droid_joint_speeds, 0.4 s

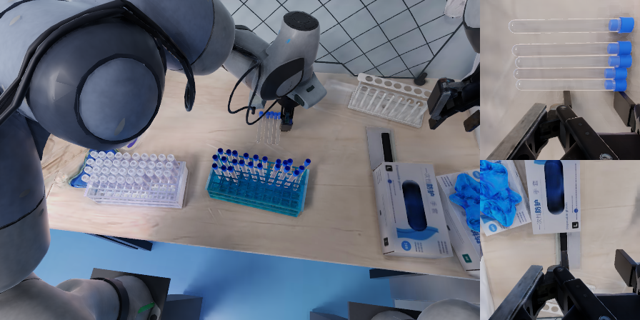R joints -31 -36 27 -146 16 113 -15, 373 -309 298, 0 0 -100, -1 100 0, 54. L joints -18 40 -15 -104 14 141 49, 545 -41 10, -1 0 -100, 100 0 -1, 51. Camera 73 -2 718, 42 10 -90, 12 -99 -6

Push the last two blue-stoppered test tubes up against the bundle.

[0.00, 0.00, 0.00, 0.00, 0.00, 0.00, 0.00, 0.38, 0.05, -0.03, 0.00, -0.06, 0.00, 0.03, 0.04, 0.43]
